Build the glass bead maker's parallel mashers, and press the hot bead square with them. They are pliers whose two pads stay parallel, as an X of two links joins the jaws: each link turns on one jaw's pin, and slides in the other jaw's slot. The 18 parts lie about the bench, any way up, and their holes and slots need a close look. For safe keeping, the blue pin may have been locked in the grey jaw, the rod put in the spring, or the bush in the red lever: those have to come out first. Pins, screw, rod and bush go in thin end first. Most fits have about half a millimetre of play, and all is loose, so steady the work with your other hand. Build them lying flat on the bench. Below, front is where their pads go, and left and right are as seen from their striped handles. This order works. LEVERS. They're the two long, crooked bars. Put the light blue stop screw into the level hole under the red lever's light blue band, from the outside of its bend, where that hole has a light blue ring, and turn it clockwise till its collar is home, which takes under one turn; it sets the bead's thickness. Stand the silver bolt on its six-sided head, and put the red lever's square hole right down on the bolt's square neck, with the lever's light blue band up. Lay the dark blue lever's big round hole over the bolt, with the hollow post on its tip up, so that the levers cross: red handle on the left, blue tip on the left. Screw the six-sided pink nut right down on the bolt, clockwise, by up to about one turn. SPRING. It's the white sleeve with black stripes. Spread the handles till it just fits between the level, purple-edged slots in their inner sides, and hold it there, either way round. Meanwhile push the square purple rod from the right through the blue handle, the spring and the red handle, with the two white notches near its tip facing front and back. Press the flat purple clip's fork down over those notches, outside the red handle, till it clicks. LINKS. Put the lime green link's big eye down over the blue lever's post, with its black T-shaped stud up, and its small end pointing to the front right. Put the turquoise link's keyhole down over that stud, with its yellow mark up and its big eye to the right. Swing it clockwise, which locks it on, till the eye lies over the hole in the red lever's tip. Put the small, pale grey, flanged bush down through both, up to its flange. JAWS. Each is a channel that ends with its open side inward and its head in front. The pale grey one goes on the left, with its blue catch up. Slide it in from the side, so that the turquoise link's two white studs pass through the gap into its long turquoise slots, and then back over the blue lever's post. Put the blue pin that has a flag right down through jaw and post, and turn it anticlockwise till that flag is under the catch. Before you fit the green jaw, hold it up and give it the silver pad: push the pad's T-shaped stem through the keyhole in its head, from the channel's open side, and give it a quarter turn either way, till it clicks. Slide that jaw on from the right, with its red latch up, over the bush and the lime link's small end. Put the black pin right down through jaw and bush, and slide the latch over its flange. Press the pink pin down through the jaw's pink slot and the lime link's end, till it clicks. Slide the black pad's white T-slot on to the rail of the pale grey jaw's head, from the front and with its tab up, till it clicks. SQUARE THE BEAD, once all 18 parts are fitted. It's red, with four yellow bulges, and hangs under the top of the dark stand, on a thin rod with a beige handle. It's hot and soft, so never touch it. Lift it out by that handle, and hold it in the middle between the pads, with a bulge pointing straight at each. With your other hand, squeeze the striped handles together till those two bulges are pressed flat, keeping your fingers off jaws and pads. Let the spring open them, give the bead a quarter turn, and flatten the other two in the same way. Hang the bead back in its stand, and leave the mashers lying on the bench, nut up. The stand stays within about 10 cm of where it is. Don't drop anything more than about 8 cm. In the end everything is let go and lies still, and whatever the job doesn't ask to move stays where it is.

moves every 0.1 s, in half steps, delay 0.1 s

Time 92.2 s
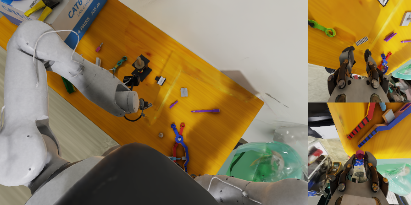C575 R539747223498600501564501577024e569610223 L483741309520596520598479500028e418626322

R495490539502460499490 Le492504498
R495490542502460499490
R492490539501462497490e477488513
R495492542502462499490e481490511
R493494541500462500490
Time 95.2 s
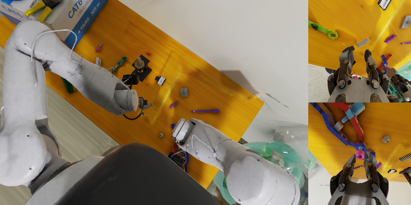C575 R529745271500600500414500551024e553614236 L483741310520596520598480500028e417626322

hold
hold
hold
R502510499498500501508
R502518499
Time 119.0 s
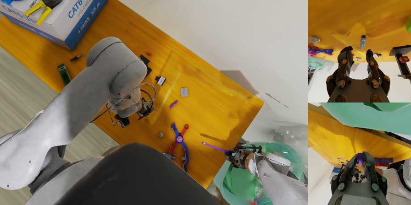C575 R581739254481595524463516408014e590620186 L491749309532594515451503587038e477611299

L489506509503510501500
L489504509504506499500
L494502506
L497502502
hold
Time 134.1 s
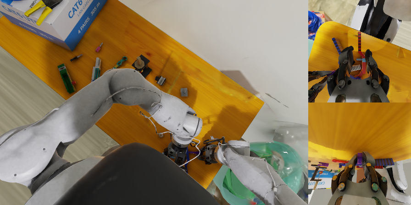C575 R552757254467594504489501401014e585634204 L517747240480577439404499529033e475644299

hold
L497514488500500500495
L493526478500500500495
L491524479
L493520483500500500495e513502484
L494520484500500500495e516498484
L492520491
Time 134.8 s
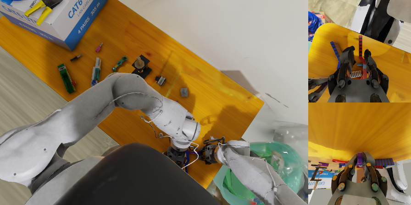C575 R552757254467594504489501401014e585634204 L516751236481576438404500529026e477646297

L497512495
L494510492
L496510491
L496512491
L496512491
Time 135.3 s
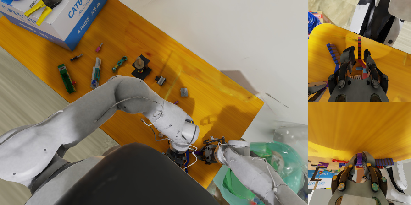C575 R552757254467594504489501401014e585634204 L516754234481577439404499529024e478647295

L494512492e508500490
L496508493e509496492
L498504501503500501477
L499502503500500500477
L498500501500500500489
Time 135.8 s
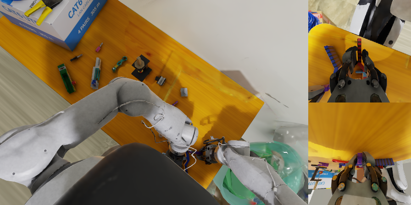C575 R552757254467594504489501401014e585634204 L515756233481577439404499529012e479648293

L500502500500500500490
L499500498500500500490
L499500498500500500490
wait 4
R493500500500500500490
R487500502
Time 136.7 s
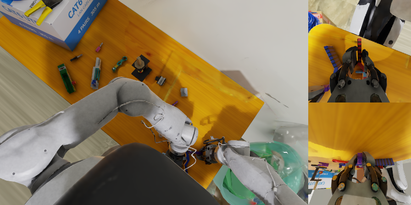C575 R552757254468594505488501401014e585634204 L515756233481577439404499529012e479648293

R481500501
R481500501
R481500501
R481500501
R481500501
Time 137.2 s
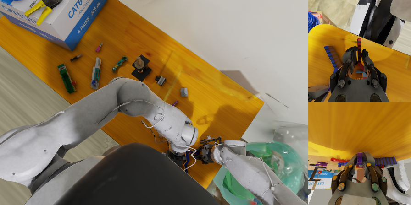C575 R548757254468595505488501401014e585635205 L515756233481577439404499529012e479648293

R481500501
R483500499
R483500499
R486500500
R487500502
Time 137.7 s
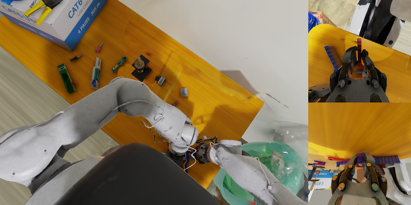C575 R544757254468595505488501401014e584635206 L515756233481577439404499529012e479648293

R488500501
R488500501
R492500498
R494500499
hold
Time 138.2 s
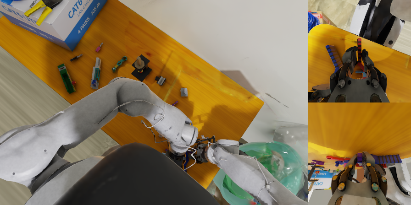C575 R542757255468595505489501401014e584635206 L515756233481577439404499529012e479648293

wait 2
R497500499500500500514 L500500500500500500514
L500500500500500500507
hold
R500500500500500500491
R500500500500500500490
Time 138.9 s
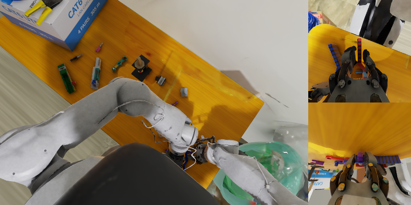C575 R542757255468594505489501401024e584635207 L515756233481577439404499529019e479648293

R500500500500500500493
hold
hold
hold
R504486499 L502494506500500500509
R511470498 L503488512500500500509
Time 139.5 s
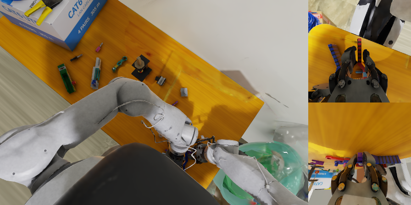C575 R542756254467594504489501401016e584634206 L515756233481577439404499529020e479647294

R524460496505504489500 L509470528500500500506
R529458490512506478500 L514454539
R525462483513506472500 L514462546501486497500
R521468481513506469500 L510474547498470494500
R519470482515506468500e511482466 L502486542497464495500
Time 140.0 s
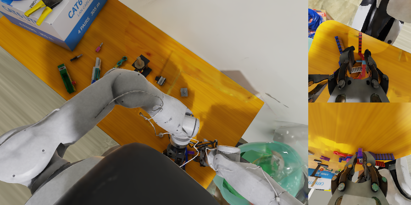C575 R547748253484598513486511402016e587627200 L517748240486576437402500522027e476642299

R520470479514506471500e511490466 L501490538497464495500e447484547
R517470482514506471500 L499492534496464493500e445488544
R519470482515506468500 L497494538497462495500
R510484486508502483500 L497494538497462495500
R500496493 L499492534496462493500
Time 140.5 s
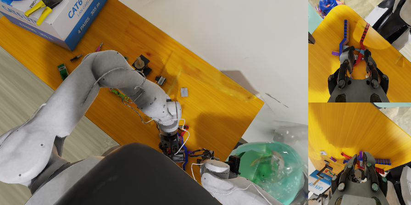C575 R553741249512596526486528405016e588623196 L518746250513574434401506487027e461639311

L498494533495462496500
L496496534495462496500
L499498534496462493500
L496498534496462493500
L496498534495462496500e433518511
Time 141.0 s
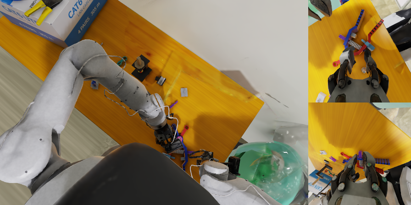C575 R552740249512596526486528405016e588623195 L518745260539570441412510453027e446640318

L498500533495464496500e433522508
L500500532494462494500
L498500533494462494500
L496502534497462495500
L496502534497462495500
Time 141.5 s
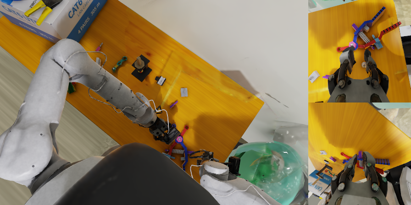C575 R553740249513596526486528405016e588623195 L518745270561566456434511426027e431644319

L497502531494462494505
L498504533494462494500
L498504533495464496500
L498504533495464496500
L499504534496462493500e464530486
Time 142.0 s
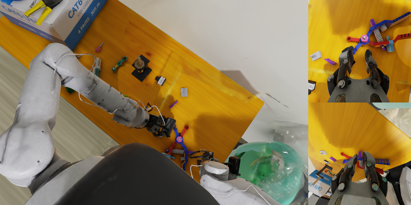C575 R553740249513596526486528405016e588623195 L518746279576561478464511407031e421649318

L496506534496462493500e466534482
L495508532494462494500
L498506533494462494500
L498508533495462496500
L498508533497462495500
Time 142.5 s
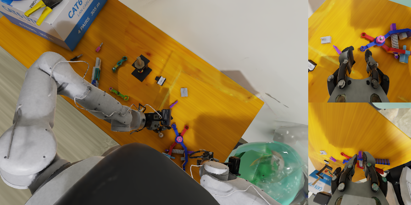C575 R553740249513596526486528405016e588623195 L518747289582557504500508400031e415656314

L500508529496464493500
L500510529496464493500
L500512532496462493500
L500512532494462494500
L500512529495466496500
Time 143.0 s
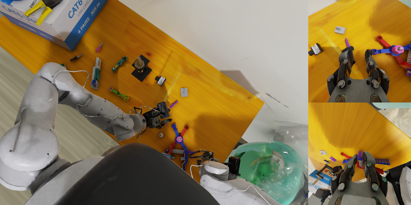C575 R553740249513596526486528405016e588623195 L517749299579553531534504406031e413665309

L501508523497472495500e491540465
L501508519497478495500e490536468
L498508511499486498500
L501504509499488498500
L501502509498488497500
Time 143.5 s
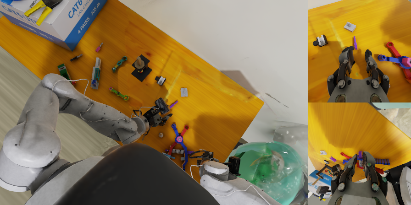C575 R553740249513596526486528405016e588623195 L517751304573552546553500415031e412672302

L502504511499488498500
L501504512499488498500
L502502511499488498500
L499504510499488498500
L502502503499492498500e495516482
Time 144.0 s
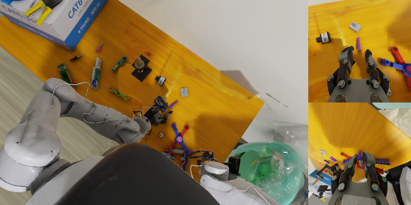C575 R553740249513596526486528405016e588623195 L517752307568551553562498422031e413675299

Le494510487
hold
hold
hold
L509506506500500500491
L515510512500500500491
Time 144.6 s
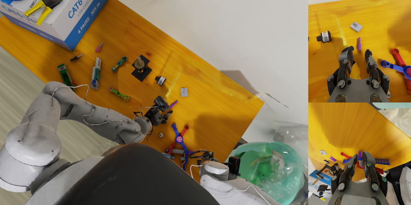C575 R553740249513596526486528405016e588623195 L517752308567551554564498423030e412677297

L517508515502500499495
L515506512
L511506509500500500495
L511504509500500500495
L511504509
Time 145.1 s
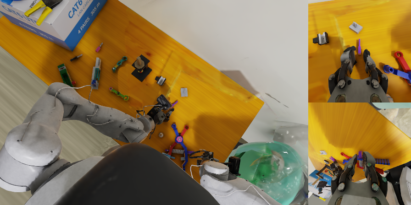C575 R553740249513596526486528405016e588623195 L520755310567551554564498423021e415678297

L513504508e502510489
L510504508e501510490
L502504503499498498482
L500502500500500500482
L502500499500500500493
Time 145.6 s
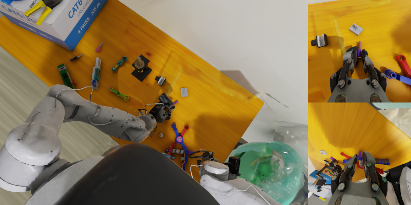C575 R553740249513596526486528405016e588623195 L522756312567551555564498423009e416679296

L502500499500500500493
L502500499500500500493
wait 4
L499476498496500501493
L497450495494500502493
L495452489483502507493
L490472478471504510493
L490478478468504510493
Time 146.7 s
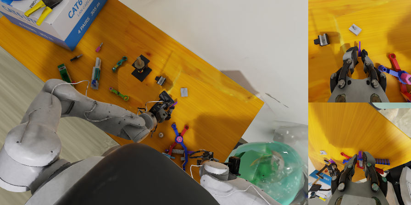C575 R553740249513596526486528405016e588623195 L520750309564559548564493424009e413675300

L491482479467502512493
L492480481467502512493e485480513
L492480481469500511493e487484509
L490484478468498514493
L491486475470500516493
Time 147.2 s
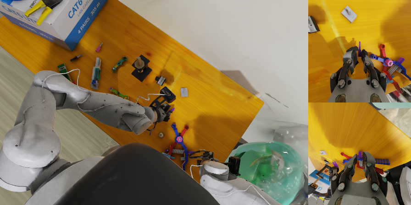C575 R553740249513596526486528405016e588623195 L517747301556579525565477428009e410669305

L494484477471498514493
L495486474471496517493
L497486473472496519493
L501486473475494519493
L500490468475492519493
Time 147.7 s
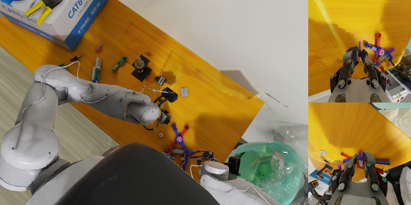C575 R553740249513596526486528405016e588623195 L513745292540592502572470437009e414666308

L500490464473492521493
L501492466474492522493
L504492466477490523493
L503492464477488523493
L500496471481488525493
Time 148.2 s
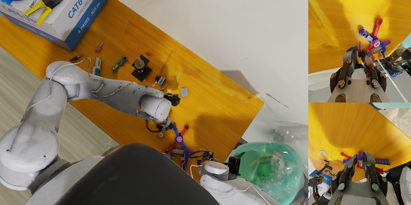C575 R553740249513596526486528405016e588623195 L512743280520596479583472452009e425663311

L501498473485488524493
L503498469484486523493
L503500464484482523493
L504502463485480524493e562464499
L505504465488482522493e557472495
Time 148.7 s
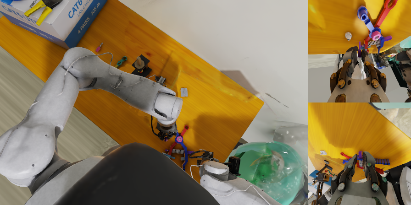C575 R553740249513596526486528405016e588623195 L512742269504592462594484471009e441651316

L508504476494484516493
L504504478493486512493
L501502487496492508493
L499504488497494507493e522482497
L501502487497494507493e527478497
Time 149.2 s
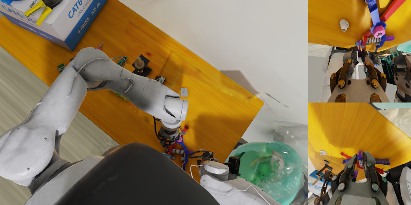C575 R553740249513596526486528405016e588623195 L514742262497589454599495484009e450648314

L502502492497494507493
L503502493497494507493
L502502489497494507493
L504502485496492505493e526478495
L503502486496494505493e531468496
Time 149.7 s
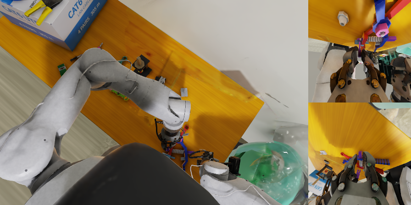C575 R553740249513596526486528405016e588623195 L514743259495587451600500490009e454646313

L498502504
L501502504
hold
hold
hold
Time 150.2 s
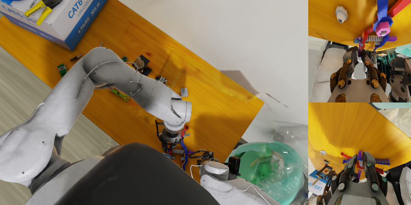C575 R553740249513596526486528405016e588623195 L514743258494587450600502491009e458642312

hold
L500512500501500497493
L501522502501502497493
L496518501e520488494
L498512501e524476493
L499510506
L501512504
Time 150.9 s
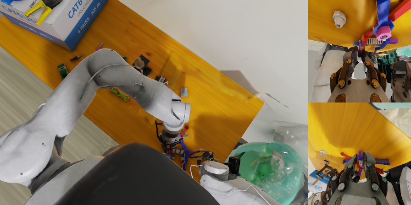C575 R553740249513596526486528405016e588623195 L514746258495587450600501491009e461641311

L500512500
L498514501e522486490
L497514499e527482489
L496508505
L498510504
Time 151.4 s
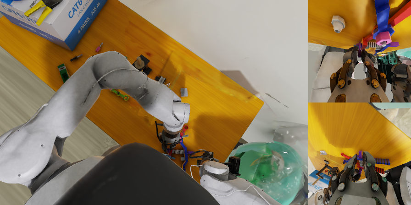C575 R553740249513596526486528405016e588623195 L514749258495587450600501491009e465639309

L501512502
L500510500e516492492
L500504500e513488494
L497502507
L499502506
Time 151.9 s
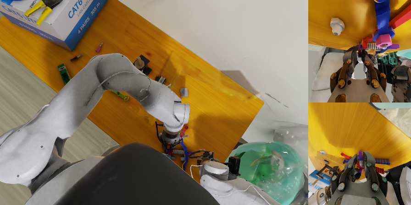C575 R553740249513596526486528405016e588623195 L515750258495586450600501491009e467638308

L498502504
L498502504
L498502504
L498502504
L498502504
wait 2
L498502501500500500514
L498502501500500500509
L501500497500500500506
L506496494
L504496492
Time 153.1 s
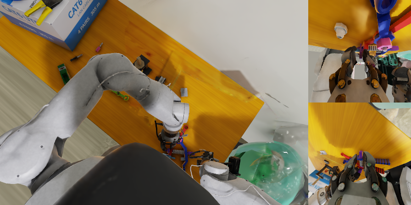C575 R553740249513596526486528405016e588623195 L514751259494587451600501490018e467638308

L503496493
L503490501499500498507
L502482506499500498507
L493474526501510497506
L482470541502520496500
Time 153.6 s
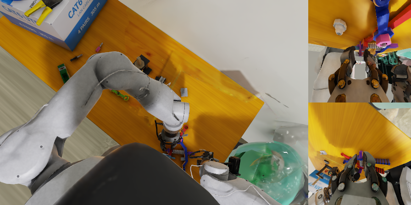C575 R553740249513596526486528405016e588623195 L514749259494587450599500489024e466636309

L471484551504528495500e505458504
L463496549504534495500e507464500
L457504551507536496500
L460502548506534494500
L459502547504536492506
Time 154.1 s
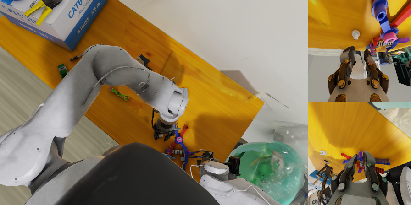C575 R553740249513596526486528405016e588623195 L506746270485588455592495461025e467629310

L457502548506536494506
L457502548504536495505
L459500547504536495500
L457500548506536494500
L456500546506536494500e483484511
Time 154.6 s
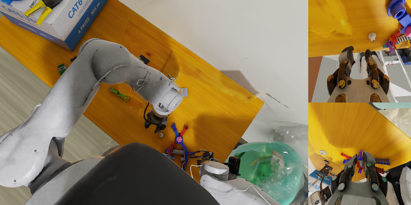C575 R553740249513596526486528405016e588623195 L495747282478591465573492432032e466624310

L456500546504534495500e480488513
L460500541503534493500
L460500544503536493506
L456500546503536493506
L457500548506534494505
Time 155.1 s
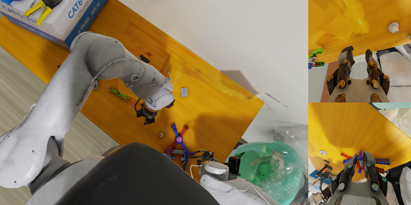C575 R553740249513596526486528405016e588623195 L485747293473593476545490411036e463619312

L457500548504534495500
L458500545504536495500
L459500547506534494500e476486511
L457500543503534493500e471486514
L459500542503534493500
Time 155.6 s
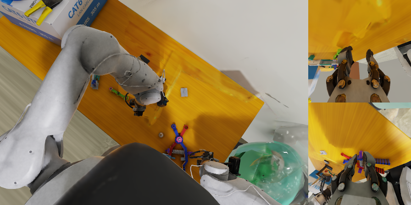C575 R553740249513596526486528405016e588623195 L475748305473596489512492401039e460615313

L457500543503536493500
L457500543503536493500
L455500544504534495505
L457500543504534495505
L472498526502518496500e477494508
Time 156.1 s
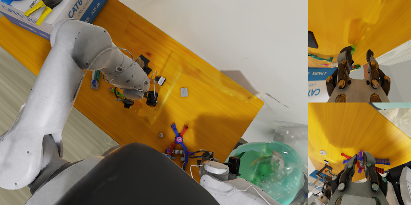C575 R553740249513596526486528405016e588623195 L465748316478597500478495403042e456611315

L474498522501516497500e475494509
L477500527502522496500
L475500527502520496500
L483498514502510499500
L485498513502508499500
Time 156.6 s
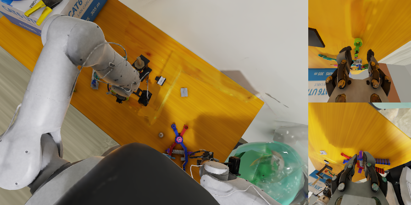C575 R553740249513596526486528405016e588623195 L459748322481598505461497408043e452609316

L487500516501512497500
L484500516502510499500
L486498512502508499500
L489498509501508497500
L489500512501508497500
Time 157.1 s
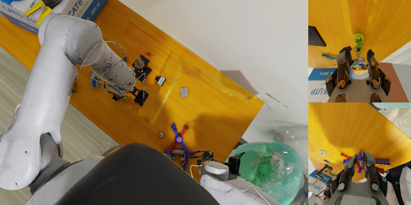C575 R553740249513596526486528405016e588623195 L456748325483598507453499412043e451608316

L489500512502506499500
L489500509502504499500
L496498505
L497498502
hold
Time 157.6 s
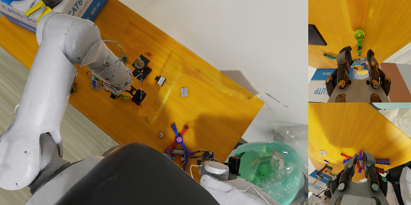C575 R553740249513596526486528405016e588623195 L455748327485598509449500414043e450608316

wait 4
L497516502501502502493
L495528503501502502493
L497524499498502501495
L500518500498500501494
L500518500500500500495
